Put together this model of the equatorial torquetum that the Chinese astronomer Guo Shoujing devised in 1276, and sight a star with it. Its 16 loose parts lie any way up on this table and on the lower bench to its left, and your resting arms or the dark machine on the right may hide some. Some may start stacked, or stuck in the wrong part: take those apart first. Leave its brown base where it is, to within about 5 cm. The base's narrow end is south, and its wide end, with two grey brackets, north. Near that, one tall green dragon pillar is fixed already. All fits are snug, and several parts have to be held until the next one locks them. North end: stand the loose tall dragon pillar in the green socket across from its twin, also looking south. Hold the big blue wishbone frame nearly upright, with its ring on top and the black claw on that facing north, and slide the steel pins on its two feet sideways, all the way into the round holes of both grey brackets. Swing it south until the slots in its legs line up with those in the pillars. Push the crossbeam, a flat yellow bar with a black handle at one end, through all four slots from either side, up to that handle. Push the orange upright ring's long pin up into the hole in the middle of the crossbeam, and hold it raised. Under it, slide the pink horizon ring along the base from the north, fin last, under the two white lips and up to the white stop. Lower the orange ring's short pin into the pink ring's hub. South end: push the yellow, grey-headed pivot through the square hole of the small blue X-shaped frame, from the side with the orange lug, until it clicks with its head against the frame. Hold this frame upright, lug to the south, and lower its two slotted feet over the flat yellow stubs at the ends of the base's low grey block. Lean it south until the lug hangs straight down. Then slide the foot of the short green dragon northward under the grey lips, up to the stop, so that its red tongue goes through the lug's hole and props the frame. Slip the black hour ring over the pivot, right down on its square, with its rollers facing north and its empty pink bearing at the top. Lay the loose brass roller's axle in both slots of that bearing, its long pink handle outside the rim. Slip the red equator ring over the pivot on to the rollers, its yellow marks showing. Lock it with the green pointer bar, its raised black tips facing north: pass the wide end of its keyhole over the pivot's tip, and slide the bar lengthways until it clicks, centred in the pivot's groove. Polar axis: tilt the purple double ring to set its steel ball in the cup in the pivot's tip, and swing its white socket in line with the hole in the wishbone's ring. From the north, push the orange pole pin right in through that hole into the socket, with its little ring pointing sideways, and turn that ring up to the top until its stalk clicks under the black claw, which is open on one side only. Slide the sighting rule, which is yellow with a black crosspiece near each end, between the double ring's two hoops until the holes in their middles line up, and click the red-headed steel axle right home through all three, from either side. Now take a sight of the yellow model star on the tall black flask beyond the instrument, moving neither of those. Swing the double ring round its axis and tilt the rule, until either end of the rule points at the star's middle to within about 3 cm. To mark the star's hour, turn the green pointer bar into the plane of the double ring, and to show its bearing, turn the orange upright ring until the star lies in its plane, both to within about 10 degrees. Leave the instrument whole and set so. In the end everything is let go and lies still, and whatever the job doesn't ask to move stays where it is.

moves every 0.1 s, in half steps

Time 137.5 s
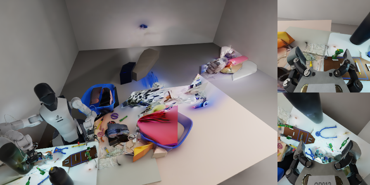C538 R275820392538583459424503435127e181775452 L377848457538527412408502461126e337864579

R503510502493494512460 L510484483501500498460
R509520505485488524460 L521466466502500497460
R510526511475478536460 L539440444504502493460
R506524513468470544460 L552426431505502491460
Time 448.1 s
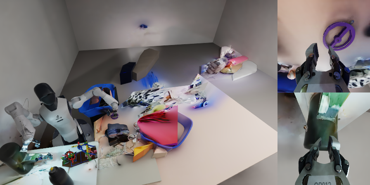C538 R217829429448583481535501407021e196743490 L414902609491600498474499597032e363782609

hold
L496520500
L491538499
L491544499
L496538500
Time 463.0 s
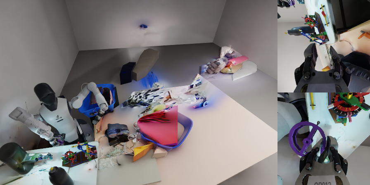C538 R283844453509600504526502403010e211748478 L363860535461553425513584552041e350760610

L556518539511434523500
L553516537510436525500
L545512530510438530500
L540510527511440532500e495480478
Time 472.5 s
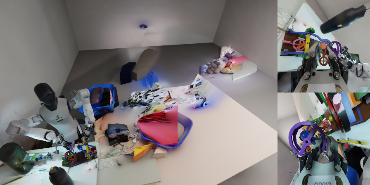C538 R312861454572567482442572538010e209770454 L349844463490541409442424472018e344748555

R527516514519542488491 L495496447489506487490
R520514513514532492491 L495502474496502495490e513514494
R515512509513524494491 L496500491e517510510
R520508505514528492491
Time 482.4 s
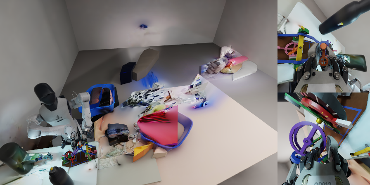C538 R321873456531572438468570564010e244790459 L342850455491539408438426474018e347753548

R509508494477522491491
R507508493476522493491
R508508491476520493491e553506556
R504506493486512496490e531500538
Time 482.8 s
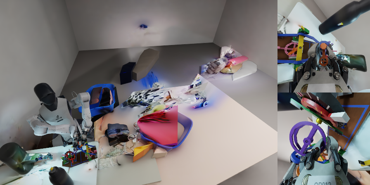C538 R323875455525560424480580556010e254792467 L342850455491539408438426474018e347753548

R500502496494504499491
hold
hold
hold
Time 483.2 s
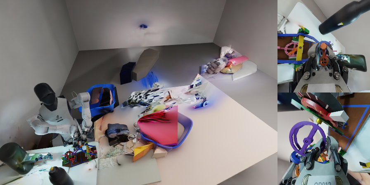C538 R323875455525558423481581555010e255792469 L342850455491539408438426474018e346753548

R498502499498500503490 L498500499511490505490
R498504499498500508491 L498502499521480508490
R498502499499500506491 L497500501525476508490
L497500501527476509490
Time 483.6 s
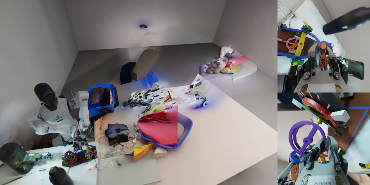C538 R323875455523558422479581554010e256792470 L342850454501552414448427455018e343749550

L496500500527478509490
L496500500527478509490
L497500501527478509490
L496500500526478511490
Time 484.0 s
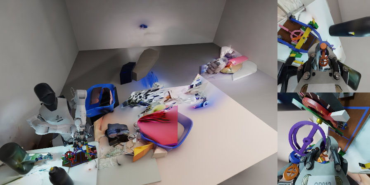C538 R323875455523558422479581554010e256792470 L342849454511568427464435434018e339746551

L496498500526478511490
L497498498526478511490
L497498498526478511490
L497498498526478511490
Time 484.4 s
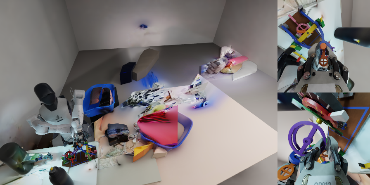C538 R323876455523558422479581555010e256792470 L342849454516582444481447417018e335745548

L496498495515488507514
L497498493503498502511
L498500496500500500509
hold
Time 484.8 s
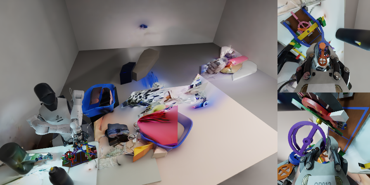C538 R323876455523558422479581555010e256792470 L341849453516584448485450415028e334745547

hold
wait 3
L508500498481512493500
L513500494463526484500
L510504504460532485500
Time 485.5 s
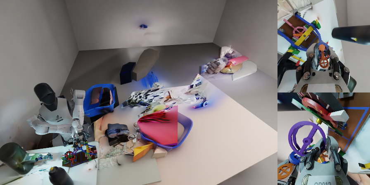C538 R323876455523558422479581555010e256792470 L342849452515575436473440424028e336745549

L504502505463532487500e540516520
L504502505465532488500
L502504504463532487500
L504504505463532487500
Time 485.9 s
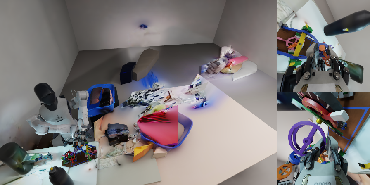C538 R323876455523558422479581555010e256792470 L342848452503553415450428453029e343749550

L504504505463532487500
L507506504481518493471
L507506504496502500471
L502500501500500500482
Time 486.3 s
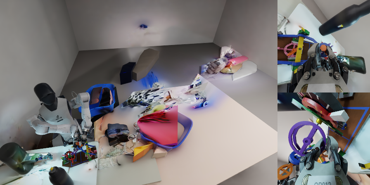C538 R323876455523558422479581555010e256792470 L343849453493539408440425472019e346753547

L502500501500500500482
L502500501500500500482
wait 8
L500502500510492504490
L498504499516484508490
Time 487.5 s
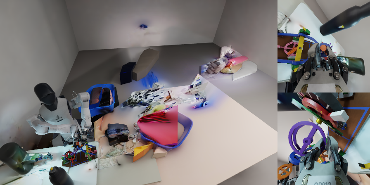C538 R323876455523558422479581555010e256792470 L343849453496542410443425467019e346752548

L498504499521482508490
L497502501521482508490
L497502501522482506490
L497502501522482506490
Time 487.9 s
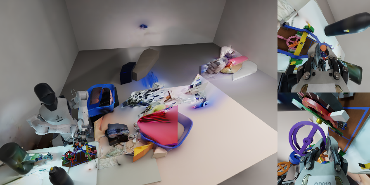C538 R323875455523558422479581554010e256792470 L343849453505555417454428449018e343749550

L497502501524482507490
L497502501523482509490
L496502500521482508490
L496502500521482508490
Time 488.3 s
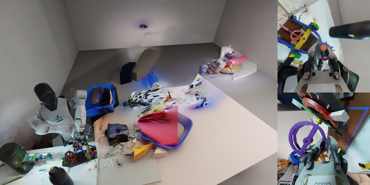C538 R323875455523558422479581554010e256792470 L343849453512567426465433434018e340747550

L496500500522482506490
L496500500521482508490
L496500500521484508490
L496500500521484508490
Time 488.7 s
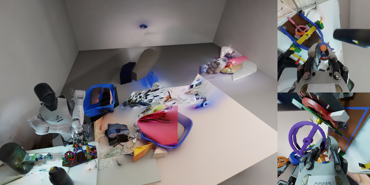C538 R323875455523558422479581554010e256792470 L343849453517579441481444419018e336746548

L496500500521482508490
L496500500521482508490
L495500497513490506490
L496500495
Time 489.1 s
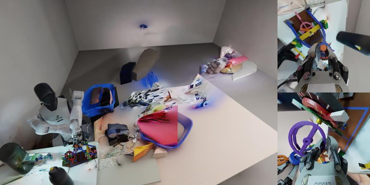C538 R323876455523558422479581555010e256792470 L343849453519586453492453412019e334746545

L496502495
L495502497
L497500498
L497500498
L497500498
L497500498
L497500498
L497500498
L497500498
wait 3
R502500501502500497490 L499500497498502499490
R502498501501500494491 L501498498498504499490
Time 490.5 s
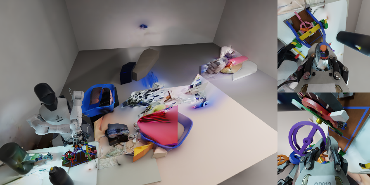C538 R323876455523558422479581555010e255792470 L343850453519586453492453412019e334746545

L501498498497504501514
L500498500497500501512
L502500501500500500510
L502502504
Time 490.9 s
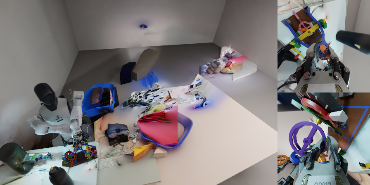C538 R323876455524558422481581555010e255792469 L343849452518585451490452413029e334746545

hold
L502500504
L502500504
R500498500501500498514 L502500504
R500498500501500498512 L502500504
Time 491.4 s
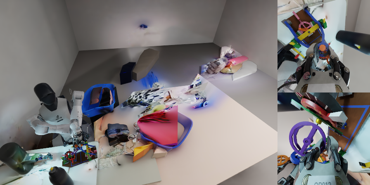C538 R323876455525558423481581555011e255792469 L343849452518586451490452413029e334746545

R501500498500500500510 L502500504
R500498496
R500498496
R500498496
R500498496
R500498496 L499488506
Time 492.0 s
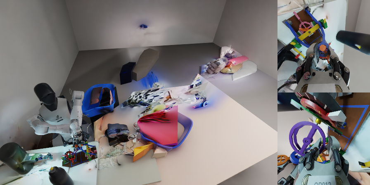C538 R323876455525559423481581556020e255792469 L343849453518586452490453412029e334745546

L496476514
R496488510 L493460519
R492482521 L491458523
R494484525 L493466515
